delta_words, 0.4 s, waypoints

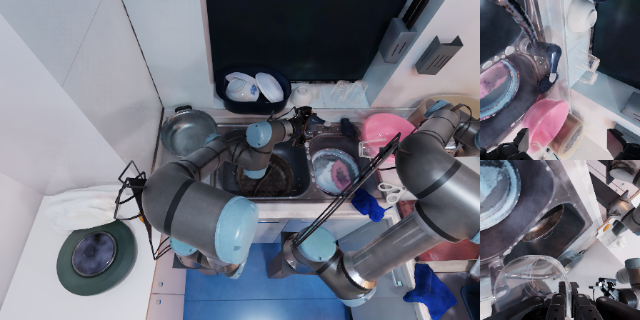R 573 823 503, -92 37 15, -36 -61 -70, 7. L 288 764 575, 75 47 47, 8 -77 63, 88. Camera 1004, 1 87 48, 100 -1 0

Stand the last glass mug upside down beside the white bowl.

R left 132 up 30 away 60 tipaway 14 ccw 15 tipleft 20 close 7 L left 4 up 5 near 10 tipnear 1 ccw 3 tipright 5
